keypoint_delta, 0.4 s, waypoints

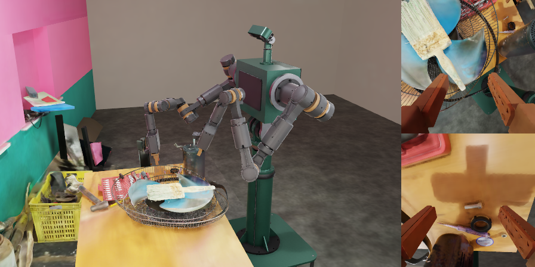R -221 835 1886, 14 98 -11, -4 11 99, 57. L 1 642 1555, -33 89 31, 29 -21 93, 36. Camera 911, 0 34 94, 100 0 0

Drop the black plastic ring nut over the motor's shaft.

R522522524547488500582473510 L500500500499501496501499504
